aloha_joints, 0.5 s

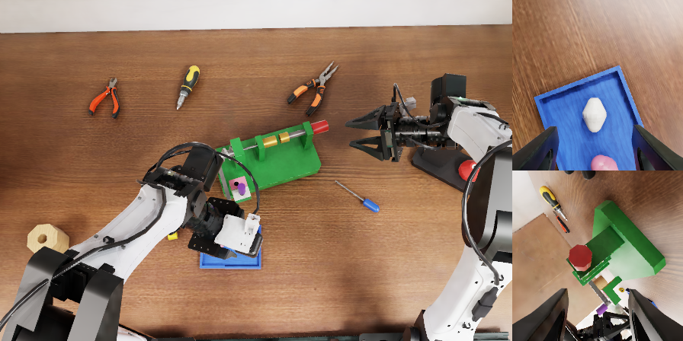R joints -10 121 79 -41 -63 40, 417 -171 98, 21 86 -46, -61 -26 -75, 43. L joints -23 93 51 -47 30 88, 206 73 65, -19 -46 -87, -93 37 0, 50. Camera 39 34 883, 36 0 -93, -2 -100 -1
[-0.400, 1.626, 0.885, -0.813, 0.519, 1.543, 0.52, -0.170, 2.104, 1.373, -0.720, -1.092, 0.690, 0.46]

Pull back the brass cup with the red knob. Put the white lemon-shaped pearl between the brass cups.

[-0.400, 1.624, 0.885, -0.813, 0.519, 1.543, 0.52, -0.126, 2.130, 1.392, -0.628, -1.116, 0.899, 0.46]
